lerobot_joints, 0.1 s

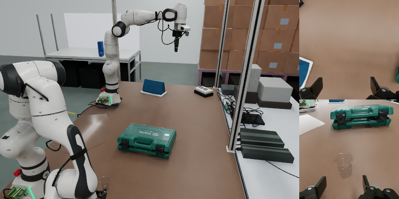R joints 4 14 -36 -152 61 108 -165, 312 -495 69, 12 86 -50, 99 -14 -1, 72. L joints 7 3 -6 -81 -3 84 -3, 548 544 527, -2 -6 -100, 12 -99 6, 90. Camera 707 -1173 861, -19 89 -40, 98 21 0
{"right_j1.pos": 3.7, "right_j2.pos": 14.1, "right_j3.pos": -35.7, "right_j4.pos": -152.4, "right_j5.pos": 60.7, "right_j6.pos": 107.7, "right_j7.pos": -165.1, "right_grip.pos": 80, "left_j1.pos": 7.5, "left_j2.pos": 3.2, "left_j3.pos": -5.8, "left_j4.pos": -81.2, "left_j5.pos": -3.2, "left_j6.pos": 83.5, "left_j7.pos": -2.9, "left_grip.pos": 100}

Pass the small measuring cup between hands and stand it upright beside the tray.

{"right_j1.pos": -5.1, "right_j2.pos": 13.7, "right_j3.pos": -27.2, "right_j4.pos": -152.9, "right_j5.pos": 60.0, "right_j6.pos": 110.0, "right_j7.pos": -165.5, "right_grip.pos": 80, "left_j1.pos": 7.5, "left_j2.pos": 3.2, "left_j3.pos": -5.8, "left_j4.pos": -81.2, "left_j5.pos": -3.2, "left_j6.pos": 83.5, "left_j7.pos": -2.9, "left_grip.pos": 99}
